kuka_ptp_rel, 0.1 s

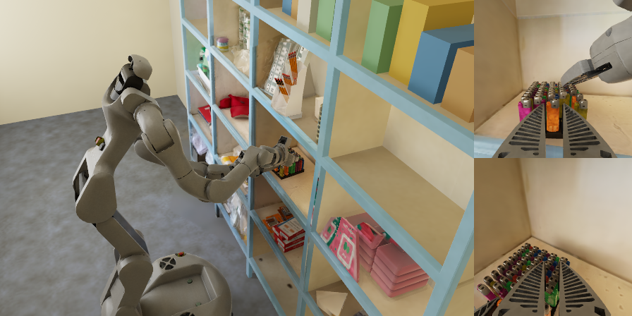R joints -28 -19 -31 -93 24 -42 5, 711 27 93, 71 49 -51, 58 -82 1, 25. L joints 55 1 35 -82 -4 -7 43, 620 57 61, 98 14 -16, 14 -99 1, 30. Base. Camera -180 -1477 1269, 30 77 -56, 93 -37 0

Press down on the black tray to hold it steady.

R: PTP_REL {A1 -0.69, A2 -0.87, A3 0.91, A4 -2.94, A5 0.69, A6 -1.97, A7 -0.31}
R: GRIP(40.4)
L: PTP_REL {A1 1.88, A2 -0.24, A3 -0.46, A4 -2.76, A5 1.80, A6 1.41, A7 -0.29}
L: GRIP(31.2)
